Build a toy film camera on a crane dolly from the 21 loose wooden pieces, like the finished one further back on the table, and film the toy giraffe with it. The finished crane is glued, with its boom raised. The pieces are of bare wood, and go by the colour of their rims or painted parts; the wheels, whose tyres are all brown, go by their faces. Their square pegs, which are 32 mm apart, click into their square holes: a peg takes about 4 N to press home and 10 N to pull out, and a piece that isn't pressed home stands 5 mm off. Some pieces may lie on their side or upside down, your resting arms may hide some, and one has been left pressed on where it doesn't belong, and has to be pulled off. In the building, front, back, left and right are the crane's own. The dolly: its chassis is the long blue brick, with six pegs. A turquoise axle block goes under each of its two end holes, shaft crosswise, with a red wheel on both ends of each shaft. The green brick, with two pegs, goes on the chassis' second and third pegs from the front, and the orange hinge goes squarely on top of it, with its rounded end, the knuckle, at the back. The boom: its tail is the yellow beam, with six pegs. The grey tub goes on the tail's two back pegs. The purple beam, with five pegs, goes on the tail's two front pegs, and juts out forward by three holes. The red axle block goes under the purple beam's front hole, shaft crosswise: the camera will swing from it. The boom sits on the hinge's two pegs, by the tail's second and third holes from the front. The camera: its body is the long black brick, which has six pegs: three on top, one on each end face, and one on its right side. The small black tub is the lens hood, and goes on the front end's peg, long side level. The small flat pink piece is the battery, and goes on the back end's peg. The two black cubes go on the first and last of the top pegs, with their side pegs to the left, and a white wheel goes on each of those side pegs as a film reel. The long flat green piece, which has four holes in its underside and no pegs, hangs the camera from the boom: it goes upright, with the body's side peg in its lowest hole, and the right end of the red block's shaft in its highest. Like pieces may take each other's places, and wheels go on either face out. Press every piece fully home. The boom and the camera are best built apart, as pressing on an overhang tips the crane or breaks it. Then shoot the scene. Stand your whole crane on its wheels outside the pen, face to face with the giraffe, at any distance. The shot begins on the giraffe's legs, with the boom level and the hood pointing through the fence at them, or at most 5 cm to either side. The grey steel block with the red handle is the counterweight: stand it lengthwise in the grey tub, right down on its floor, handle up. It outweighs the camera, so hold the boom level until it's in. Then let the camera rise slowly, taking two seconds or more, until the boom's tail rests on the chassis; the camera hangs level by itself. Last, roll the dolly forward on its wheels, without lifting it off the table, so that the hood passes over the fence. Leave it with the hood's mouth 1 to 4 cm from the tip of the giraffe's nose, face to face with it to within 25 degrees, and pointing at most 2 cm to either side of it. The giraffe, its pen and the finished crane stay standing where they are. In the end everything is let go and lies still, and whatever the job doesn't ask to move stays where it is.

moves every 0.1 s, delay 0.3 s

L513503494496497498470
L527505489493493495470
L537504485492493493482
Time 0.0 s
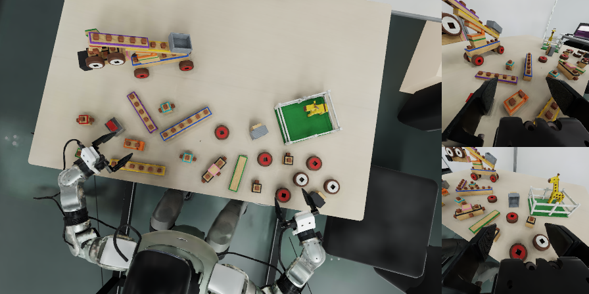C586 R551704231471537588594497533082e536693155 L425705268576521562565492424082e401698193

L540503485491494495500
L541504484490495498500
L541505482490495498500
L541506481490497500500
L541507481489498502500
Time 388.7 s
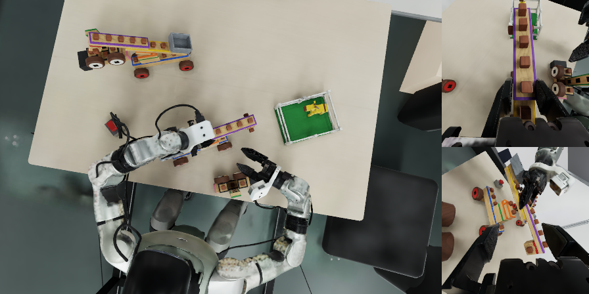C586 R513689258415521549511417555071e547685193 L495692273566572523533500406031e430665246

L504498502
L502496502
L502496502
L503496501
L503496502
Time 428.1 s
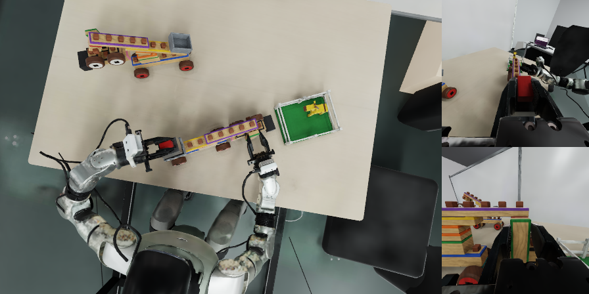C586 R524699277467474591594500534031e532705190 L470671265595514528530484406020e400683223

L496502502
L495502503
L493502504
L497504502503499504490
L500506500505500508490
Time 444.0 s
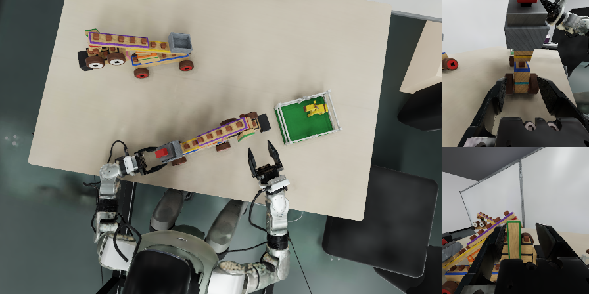C586 R524676266466468588592508539050e541698179 L454717259595501531531500405052e412709199

L515498505501500500500
L518499505
L515500504
L510500502
L508500502
L508500503
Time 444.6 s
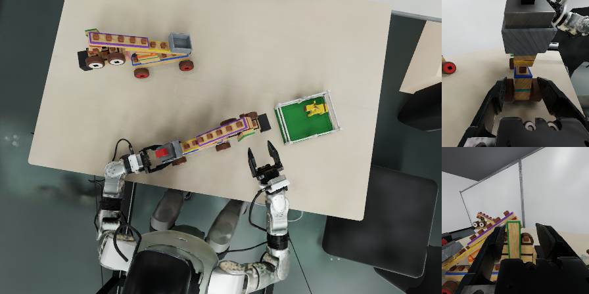C586 R524676266466468588592508539050e541698179 L459716260595500531531501405052e413709201

L509500503
L509501502
L508501502
L507500502
L504500501
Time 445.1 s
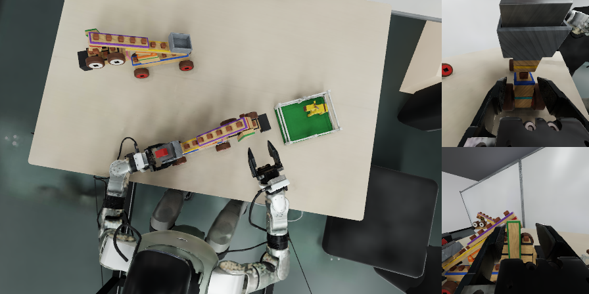C586 R524676266466468588592508539050e541698179 L463716262595501531531501405052e415710202

L502500500
hold
hold
L501500500500500500460
L501500500500500500460
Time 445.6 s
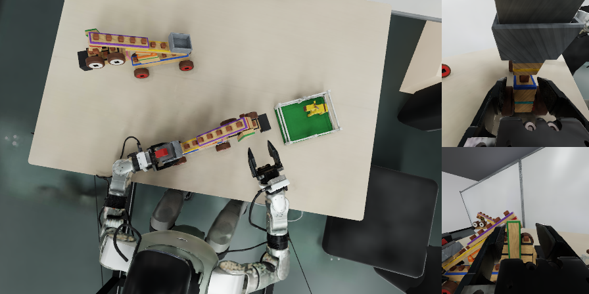C586 R524676266466468588592508539050e541698179 L464716262595501531531501405052e415710202

L501500500500500500462
L500500500500500500470
L500500500500500500470
L500500500500500500470
L502501500
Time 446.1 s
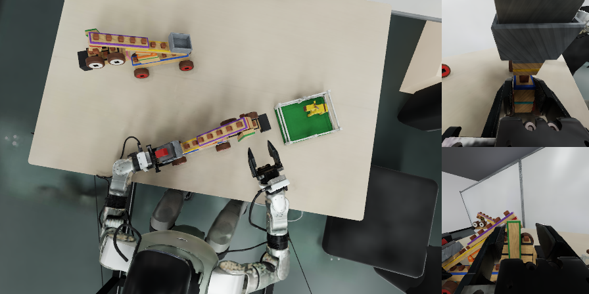C586 R524676266466468588592508539050e541698179 L465716262595501531531501405031e416710203

L503501501
L507501502
L509501503
L514500504
L518500506
L523500507
L526501508
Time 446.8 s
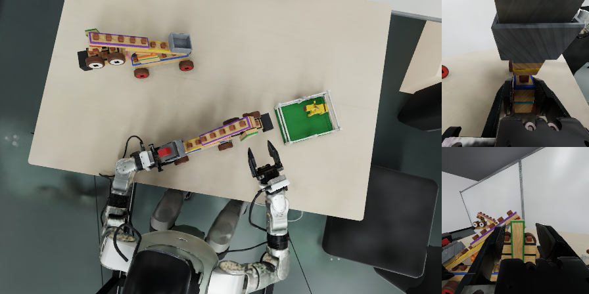C586 R524676266466468588592508539050e541698179 L468716263595500531531501405031e417711204

L527501508
L525501507
L518501505
L515501504
L513500504
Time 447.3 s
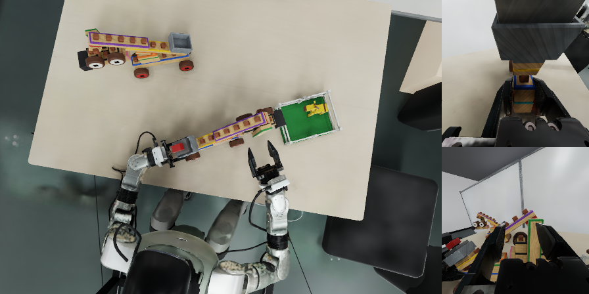C586 R524676266466468588592508539050e541698179 L478716267595501531531501405031e422712208

L513500504
L510500503
L509500503
L509500502
L509500502
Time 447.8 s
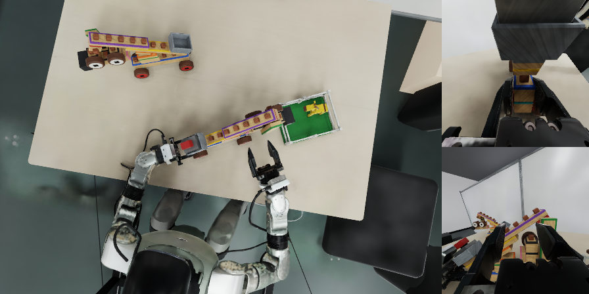C586 R524676266466468588592508539050e541698179 L484716268595501531531501405031e425712210

L508500502
L507500502
L505500501
L503500501
hold
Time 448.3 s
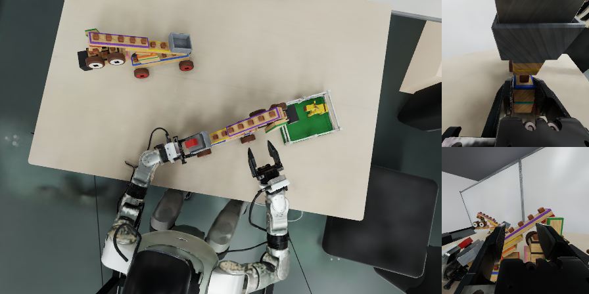C586 R524676266466468588592508539050e541698179 L487716269595501531531500405031e427712212

hold
hold
hold
hold
hold
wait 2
